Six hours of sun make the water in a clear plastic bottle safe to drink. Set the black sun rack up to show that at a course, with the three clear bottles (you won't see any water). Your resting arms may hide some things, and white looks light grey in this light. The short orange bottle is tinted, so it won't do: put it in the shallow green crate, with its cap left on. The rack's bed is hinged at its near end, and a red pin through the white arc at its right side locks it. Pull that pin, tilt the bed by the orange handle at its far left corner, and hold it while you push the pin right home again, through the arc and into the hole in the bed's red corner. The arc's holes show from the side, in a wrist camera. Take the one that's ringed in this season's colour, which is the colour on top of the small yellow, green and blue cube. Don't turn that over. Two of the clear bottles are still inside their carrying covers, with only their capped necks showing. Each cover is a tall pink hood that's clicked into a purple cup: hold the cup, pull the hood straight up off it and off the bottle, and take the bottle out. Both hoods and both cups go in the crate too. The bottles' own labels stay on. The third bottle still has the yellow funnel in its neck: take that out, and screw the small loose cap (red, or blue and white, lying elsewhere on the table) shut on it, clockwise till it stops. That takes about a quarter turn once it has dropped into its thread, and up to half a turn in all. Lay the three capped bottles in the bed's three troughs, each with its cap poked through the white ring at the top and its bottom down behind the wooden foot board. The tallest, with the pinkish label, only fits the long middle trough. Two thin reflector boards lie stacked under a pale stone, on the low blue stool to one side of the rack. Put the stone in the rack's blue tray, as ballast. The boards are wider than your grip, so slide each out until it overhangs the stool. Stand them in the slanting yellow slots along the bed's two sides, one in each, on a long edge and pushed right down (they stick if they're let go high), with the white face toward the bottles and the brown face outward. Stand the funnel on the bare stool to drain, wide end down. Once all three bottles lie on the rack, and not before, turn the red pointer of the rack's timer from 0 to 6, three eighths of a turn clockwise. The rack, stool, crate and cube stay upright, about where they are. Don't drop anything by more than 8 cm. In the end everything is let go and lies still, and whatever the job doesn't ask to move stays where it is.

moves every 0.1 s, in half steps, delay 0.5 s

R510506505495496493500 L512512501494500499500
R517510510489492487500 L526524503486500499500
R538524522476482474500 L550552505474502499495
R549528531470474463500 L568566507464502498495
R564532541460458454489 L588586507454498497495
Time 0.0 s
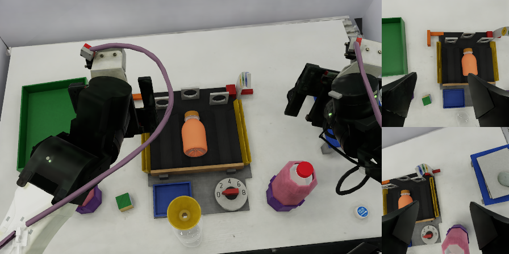C565 R560648340501549587597519488087 L469647335500554584600492505087

R572536541453444449489 L600602504448496497500
R582548540447430450491 L605616498444494496500
R587556537442420452500 L603626492442492498500
R589566531442410460500 L587618493448490499500
R592568527441406468500 L575608495456490498500
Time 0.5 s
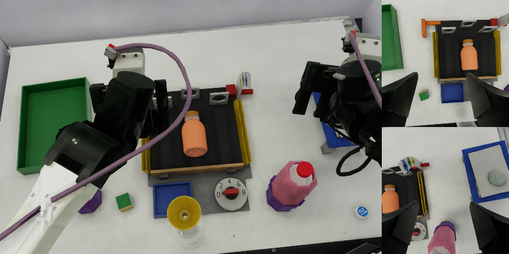C565 R567654344504560580599506491086 L476657336500566575600496504083

R592574521442404478500 L552588501470490497500
R591580517443406484500 L537570508480492494500
R578582508450412493500 L521548510488494495500
R566580503456422498500 L513534511494496495500
R545572496468438503500 L511518515
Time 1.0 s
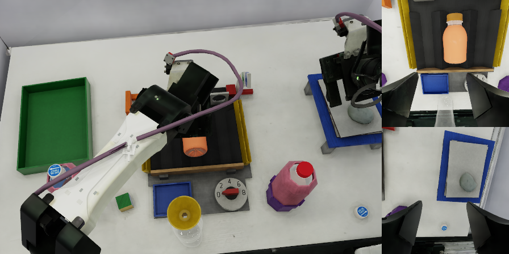C565 R587666354501584554595482526076 L496683339497588548600500506083

R528562497478450504500 L511510515503496494500
R512546497487466505500 L509506513502496496500
R504534498493476505500 L507506511
R498528496495486506500 L503506508
R496528496495492506500 L503502506
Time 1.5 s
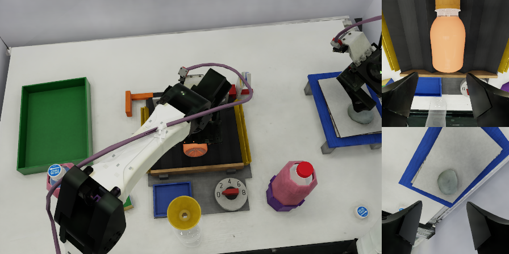C565 R608686359490598517569494572076 L501697339495593535600503508083

R496520498497494506500 L503498506
R496512500499496506500 L503498506
R496510500499498506500 L503498506
R496508500499498506500 L503498506
R494506497497498506500 L501498506
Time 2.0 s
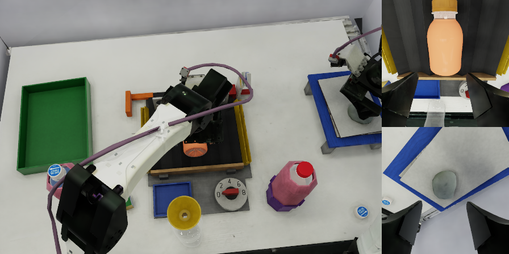C565 R610692358489599511559498581076 L501698339495593535600502508083

R494504497497498506500 L501496506
R494504497 L502494504
R496504498 L502494504
R498504496
R498502496
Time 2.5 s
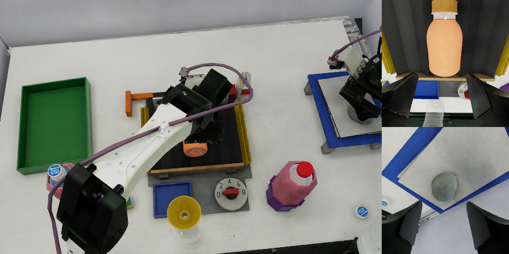C565 R610693358488599511557498582076 L501699340495593535600502509083

hold
hold
hold
L497512506
L497524512
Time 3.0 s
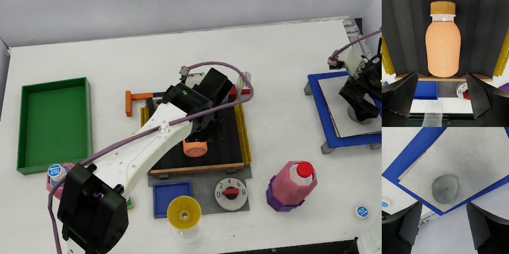C565 R610694359486598510557500582076 L502698340496593536600501509083

L498540518
L498552522502500500500
L498560520
L494564518
L495558514
L495552512
L495540508
L496532504498506502500
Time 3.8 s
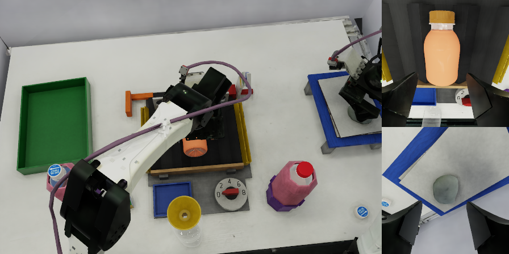C565 R609694358486599510557500582076 L502702344496593537599500511083

L494526497496506504500
L493522493496506504500
L491520491496506504500
L493516491496506504500
L491516489496504504500
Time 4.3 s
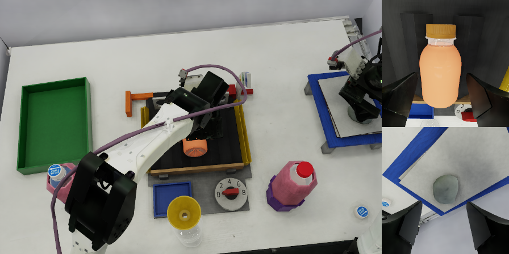C565 R609694358486599510557500582076 L502709347497592538599499512083

L491516489495504506500
L491514489496504504500
L495510493
L496504496
hold
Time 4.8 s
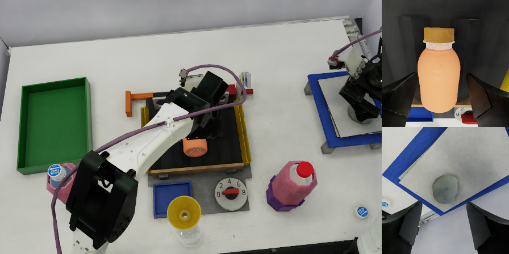C565 R609694358486598510557500582076 L503710348497592538599498511083

hold
R502506500502504498500
R502512500502508496500
R504514500500510496500
R502520496500510496500
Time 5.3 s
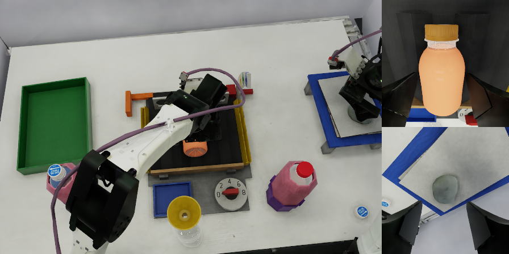C565 R609694358486598510557500582076 L502712347497593537600500509083

R504524496500508496500
R505528494500506498500
R504526496
R504522498
R502522498
R502522498
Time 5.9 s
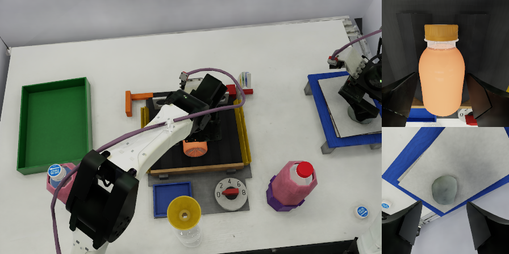C565 R610695358486599510559500580076 L502712347497593537600500509082

R502522498
R502522498500502498500
R502524498
R502524496
R501528494
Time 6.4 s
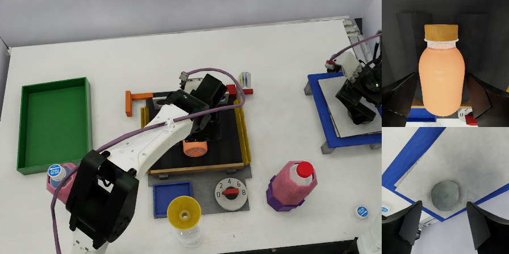C565 R610699358486599510560500580076 L502712347497593537600500509082

R501530494500500500500
R503524494
R502520496
R500514496
R498514496
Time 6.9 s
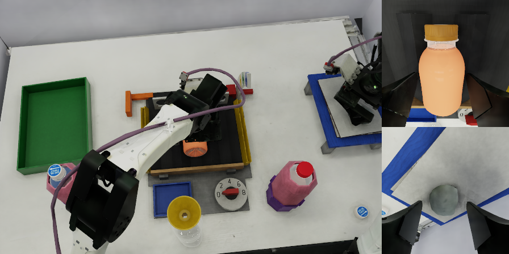C565 R610702359486599511560500580076 L502712347497593537600500509082

R500500500
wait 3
R500500500500500500460 L500500500500500500460
R500500500500500500460 L500500500500500500460
R500500498500500500460 L496500498500498502460
R500500498500500500460 L498496500500498502460
R500500498500500500460 L498496500502498502460
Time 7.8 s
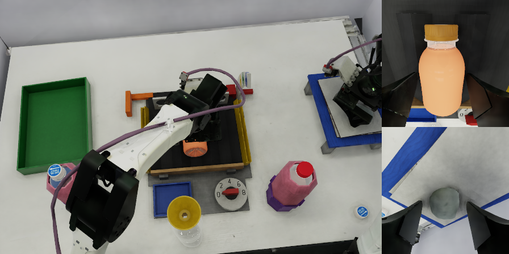C565 R610703359486599510560500580076 L502712347497593537600500509082

R500500498500500500460 L500496500502500502460
L498496500
L498496500
L498496500
hold
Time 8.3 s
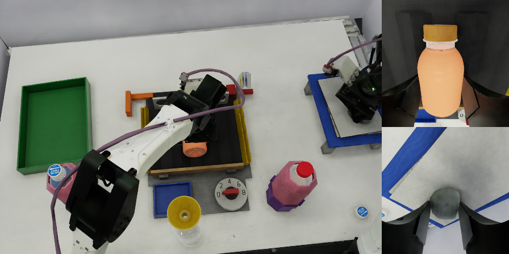C565 R610703359487599511560500580047 L502713346497593536600500509061

hold
hold
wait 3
R500480498 L505474492500498498490
R500460498 L508450485
R484432494498498500490 L505420472
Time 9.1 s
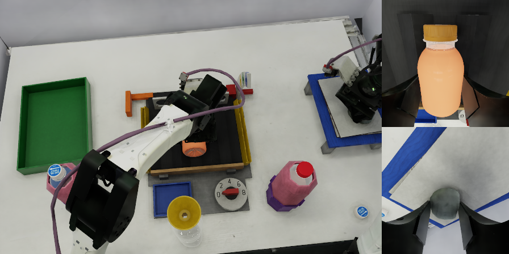C565 R610703359487599511560500580047 L501713347496593537600500510061

R472404497 L506392462502498498490
R427402487496494500490 L481370472504484496490
R382416470490492501490 L453362483507470495490
R340442450482490500490 L403388508502446498490
R329450443482492500490 L363422525496428500490
R333456441488498499490 L327452539492412501490
R343460442490500497490 L315470540492406503490
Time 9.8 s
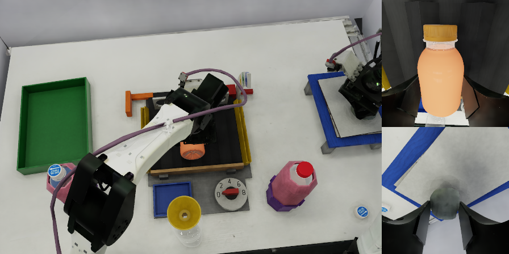C565 R608694360487598512559498581047 L500705342493594535599504510061

R342468448496502498490 L322484537494406503490
R340476450498502498490 L330496535496408502490
R340480450502502500490 L334512534496410502490
R340484448504502500490 L330516535498410500490
R340490448506502501490 L328520533502410498490
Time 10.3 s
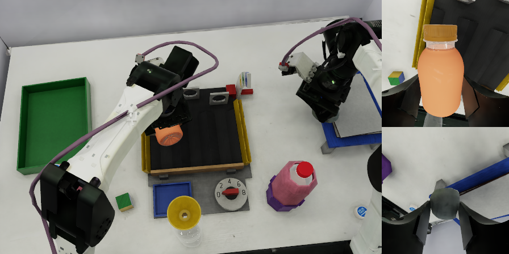C565 R578691352485599499550508586047 L480689346482593531590503543061

R338496448508504501490 L328522531506410499490
R336508448510504503490 L341530524506416499490
R338522448508504501490 L355534526508422499490
R341532446510504501490 L383544523504434498490
R341534446514504503490 L406550519502444500490
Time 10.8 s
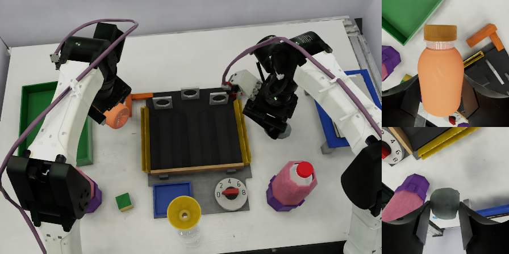C565 R544690339487599494543511590047 L441687355466593514547504588061

R345538438516504506490 L430554517500456500490
R348540435518504506490 L446558515500464500490
R368550437518504506490 L463556506500474500490
R385558440518504504490 L474554501498480500490
R414564455516506504490 L482552500498486500490
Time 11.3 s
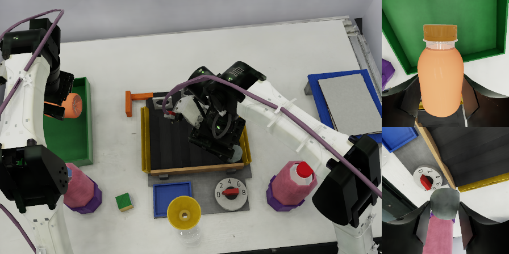C565 R517693326487599495538509592047 L414692359463593503506499600061

R435572469514506503490 L487542509504490500490
R459580490510508501490 L489550513506494501490
R472584503510508501490 L489556513508494501490
R477570512510506501490 L488542517512494501490
R479556512510504503490 L488524523516494504490
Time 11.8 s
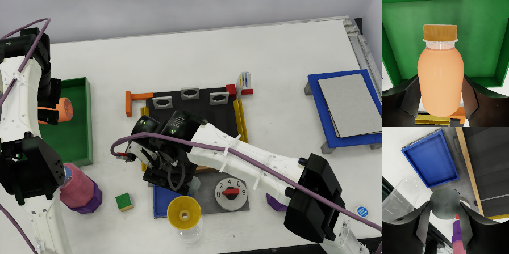C565 R492703308485599501533504594047 L406703359463593492488503599061

R475538512508502505490 L485504527518496504490
R477530510508502505490 L487494525518496504490
R481524508506502503490 L488492523516496502490
R485520505 L488492517512496501490
R490518503 L490492515510496501490
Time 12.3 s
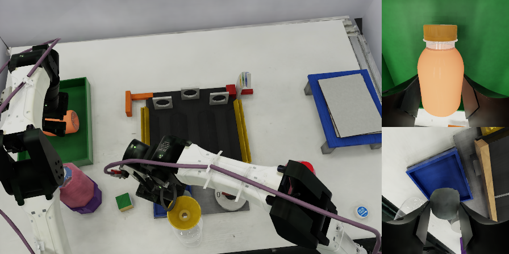C565 R489715306486599503534502594047 L406716358464592487487509599061

R492516503 L491492513508496501490
R492518503 L491492511508496501490
R492516503 L491492509508496501490
R494514501 L493492509508496501490
R494506501 L493492507506496501490
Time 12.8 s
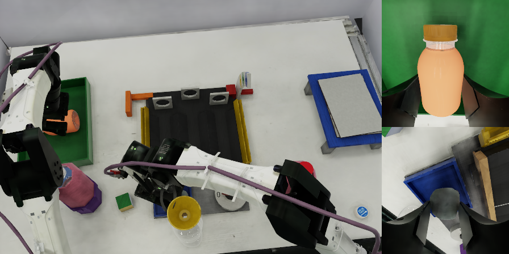C565 R487717307483598505534502594047 L406718359463592491487505599061

R492496501 L498492504
R492492501 L500494500
R494492503 L502494500
R494492503 L502494500
R496492504 L502494498
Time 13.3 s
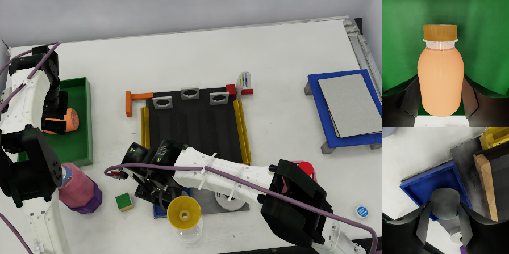C565 R487720307485599505535501594047 L405718360463592493486502599061

R496492502 L502496498
R496494502 L502496498
R496494502 L502498498
R496494502
R498496500
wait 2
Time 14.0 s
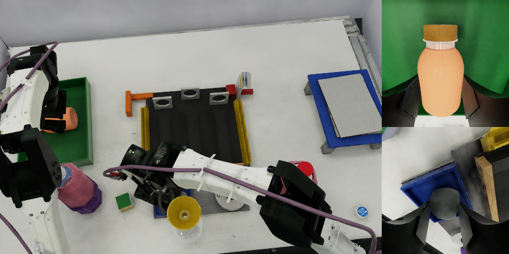C565 R487720307485599506535500594047 L404717361462592494485500599061

hold
R502500500500500500514 L502500500500500500523
R502500500500500500514 L502500500500500500523
R502500500500500500513 L502500500500500500522
hold
hold
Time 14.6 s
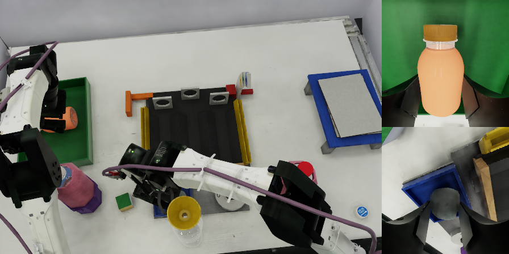C565 R486720307484599506535500594047 L404717361462592494485500599061

hold
hold
hold
hold
hold
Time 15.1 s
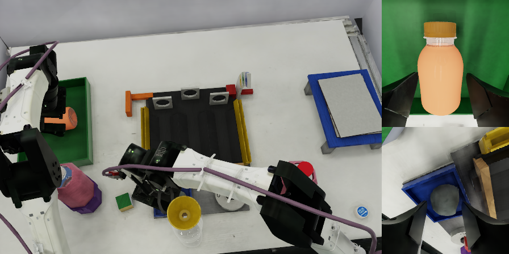C565 R486720307484599506535500594059 L404717361462592494485500599082

hold
R502476498 L510484503
R502452500 L520466504500502500500
R506426503500502500500 L526446503
R507402509500504502500 L534434503498502498500
R526400521498518500500 L534440497
R545402533496532498500 L531454491492502497500
R571408553492552497500 L530480481486506497500
R591414571490570497500 L531496475482508496500
R617422578489586493476 L538500480484518496500
R629426575489596493476 L546498486488526497500
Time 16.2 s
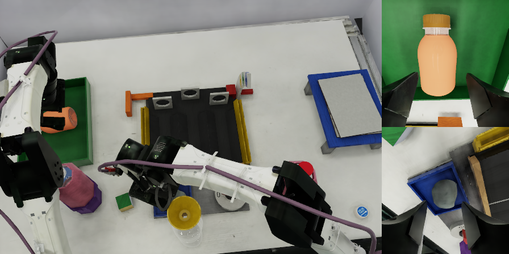C565 R485711308483598507536500593059 L407705364461592499485494599082

R634426568491600493483 L553498491490538497500
R636428564493602493500 L559486492494548497500
R641438558493602493500 L566474501500562500460
R643450554491604491500 L571472511504574500460
R646466553489604491500 L580484520506588503468
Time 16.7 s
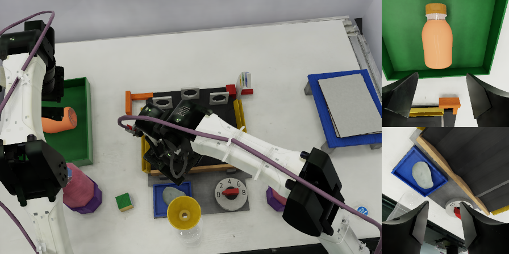C565 R499699321488599508570503572036 L412696363461592501489495599082

R644472552489604493500 L586500527504600504495
R635478554490604495500 L590514529503608506500
R629478557494604497500 L591518533507612507500
R617488560496602500500 L589522535511614507500
R608498567498602502500 L589522537515614508500
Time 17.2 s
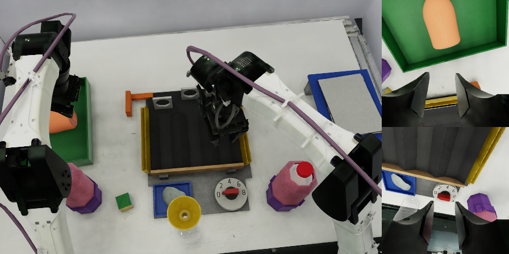C565 R523688337494599512598504517036 L423691359463592510521498598043

R587506577501602506500 L586526543517612508500
R570516585503602508500 L586530547519610510500
R536538600505602511500 L577544550519598508500
R513562616507604513500 L567554551517588508500
R476584622509600513500 L547548553516564506500
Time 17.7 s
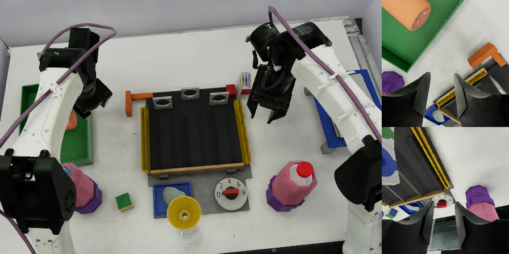C565 R544686350500599510592504461036 L438694359472592527570500572041

R452592624513596513500 L533540555516546504500
R445584607513580511500 L523532553514530501500
R445576589513564509500 L518540542508520501500
R460564558510544505500 L515544530502514500500
R480556542506532501500 L514546521500512500500
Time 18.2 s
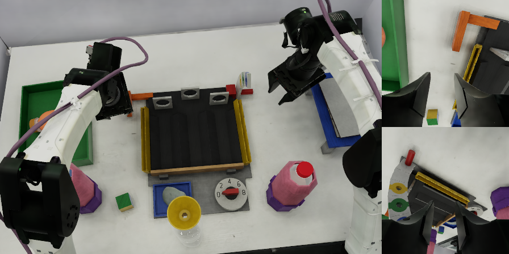C565 R554691368501599513548511413036 L451702361490590543598501521041

R495542530504522498500 L512544517498510498500
R502540520500514496500 L513540515498510498500
R503538510498508496500 L513540515498508498500
R504536504494506495500 L513542513498508500500
R504536500495504493500 L511538511498506500500
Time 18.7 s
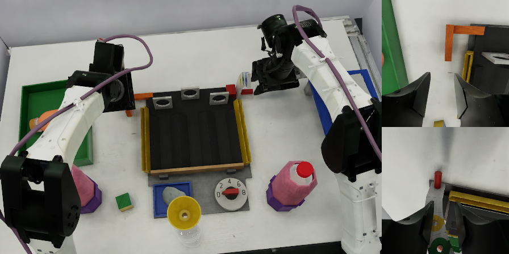C565 R545704382501598519513519403036 L452701366493587549599501512041

R506536497493502493500 L507528507
R506534497493502493500 L506510505
R505534494493502493500 L506496505
R504530496494500495500 L504492502
R502518496 L502494500
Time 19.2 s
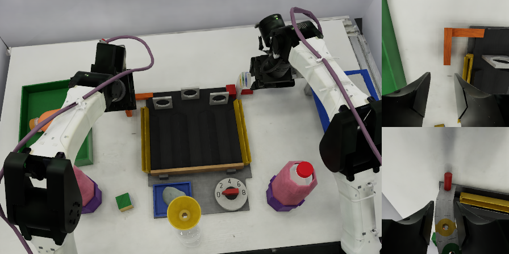C565 R544704385501597522507522403036 L453705368494587549599501510041

R500504496 L500494500
L498494500
L498494500
L498494500
L498494500
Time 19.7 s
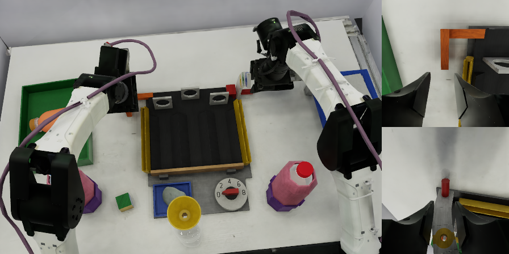C565 R545708385503598520507520402036 L454707368495587549600501508041

L498494500
R500494500 L498496500
R500494500 L498496500
R500494500 L498496500
R500492500 L498496500
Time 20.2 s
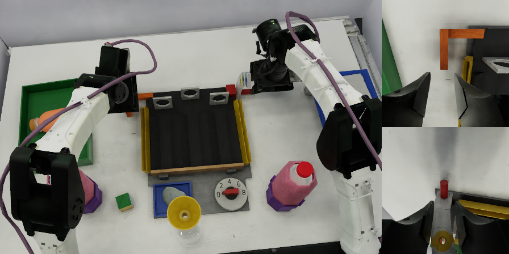C565 R545709384504598519507519402036 L454707368495587549600501508041

R500490502 L498496500
R500490502 L498496500
R500490502 L500496500
R500490502 L500496498
R500492502 L500496498
R500492502 L498496500
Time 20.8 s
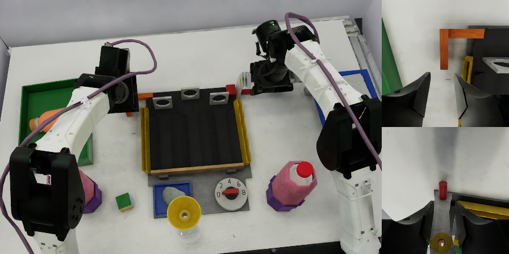C565 R545710384504598519507519402036 L454707368495587549600501508041

R500492502 L500496500
R496504504 L503504512502502498500
R491516507 L506510525504504498500
R489532511 L501524532
R487548511 L498540540
R487558509 L498558538
R489570505 L497566534498500502500
R492568503 L497556528
R494572501494502497500 L497540528
R496568498492502497500 L497526526
R499564494492502497500 L498518522
R498556496492502497500 L498518520
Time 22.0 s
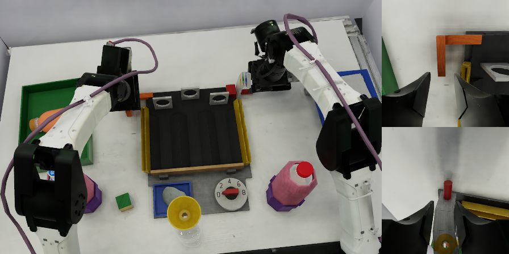C565 R543711387502597523507523403036 L455710371497587549600500507041

R501554494490502497500 L498518518
R501548494492502497500 L496518516
R501548494490502497500 L496520516
R501544494492502497500 L497518514
R501532494494502497500 L497512510
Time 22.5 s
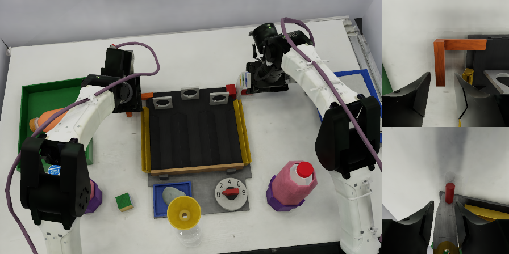C565 R543714388502597524508524403036 L455714373497587549600500507041

R500512498 L495502506
L495494506
R502494502 L498494504
R502494502 L498496500
R502494500
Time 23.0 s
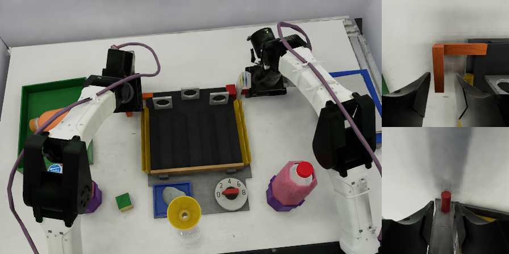C565 R543719387503598521508521402036 L455717374497587549600500507041

R502494500
R500494500
R500494500
R500494500
R500496500
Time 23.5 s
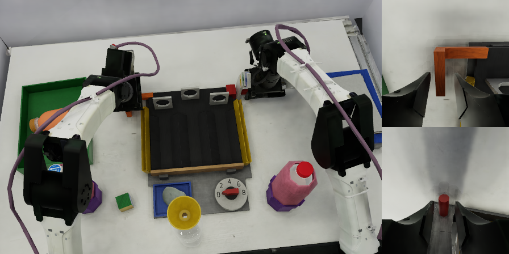C565 R543720387504598520507520402036 L455717375496587550600500507041

R500496500
R500496500
R500496500
R500496500
R500496500
R500496500
R500496500
R500496500500500500464 L500500496500502500460
R500496500500500500464 L500500496500502500460
R500496500500500500477 L500500496500502500473
R500496500500500500485 L502500498500502500487
R500496500500500500485 L502500498500502500487
R500496500500500500485 L500500498500502502487
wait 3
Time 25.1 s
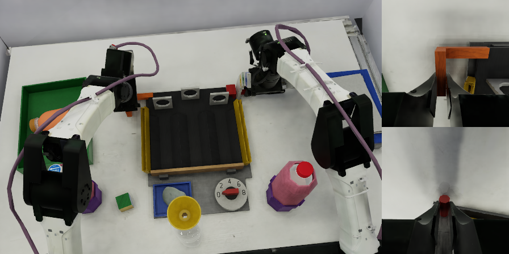C565 R543720387504598520507520402016 L455717375496587550600500508014

hold
hold
R500496500
R500496502
R500496502
R500496502
R500496502
R500496502
R500496502
R500496502
R500496502
R500496502
R500496502
hold
R500496502
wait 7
R510494503502498502490
R521490506
R534492505
R540492502
R552492501
R558494502
R548482501508500503490
R534470501516500502490
R517462496524498500490
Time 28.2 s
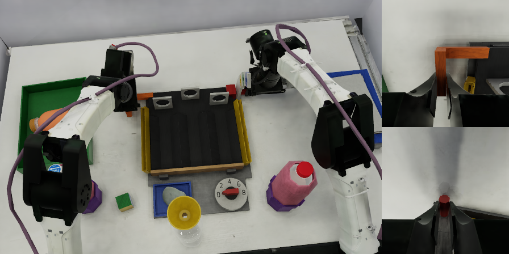C565 R543720387504598521508520402016 L455717375497587550600499508014

R508460499528498501490
R506462501530498499490 L500484496506500503490
R504464502532498499490 L501470492512500503490
R502466498532498497490 L501450490522500504490
R500466496534500497490 L501432490528498503490
